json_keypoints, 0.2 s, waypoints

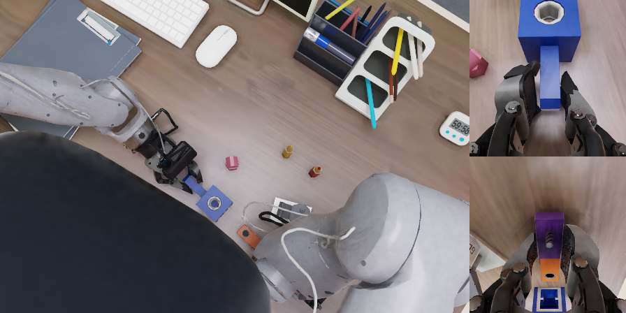R 194 -135 16, 0 0 -100, -98 17 0, 25. L 234 91 25, -14 -87 -47, -99 17 0, 19. Camera 194 -44 967, 15 9 -98, 54 -84 0
{"right": {"points": [194.2, -135.4, 136.1, 216.5, -138.7, 16.2, 172.1, -130.9, 16.1]}, "left": {"points": [251.2, 195.6, 82.2, 214.4, 94.5, 25.3, 253.3, 88.0, 25.4]}}

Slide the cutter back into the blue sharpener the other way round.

{"right": {"points": [199.1, -118.3, 138.1, 209.5, -118.9, 18.2, 189.8, -115.4, 18.1]}, "left": {"points": [252.1, 196.1, 82.2, 224.9, 93.2, 25.9, 244.6, 89.8, 26.1]}}
